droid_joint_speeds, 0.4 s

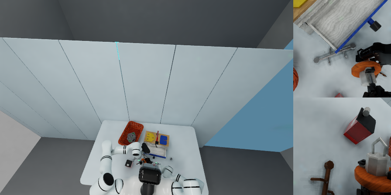R joints 8 110 -147 -92 -166 -30 -229, 249 21 56, 36 57 -74, 84 14 52, 30. L joints -58 -97 137 103 -61 -87 -32, 222 69 134, -2 -6 -100, -80 -60 5, 10. Camera -67 14 1340, 68 2 -73, 5 -100 2

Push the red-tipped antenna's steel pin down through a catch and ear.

[0.00, 0.00, 0.00, 0.00, 0.00, 0.00, 0.00, 0.99, -0.02, -0.03, 0.01, -0.07, 0.01, 0.02, 0.03, 1.00]
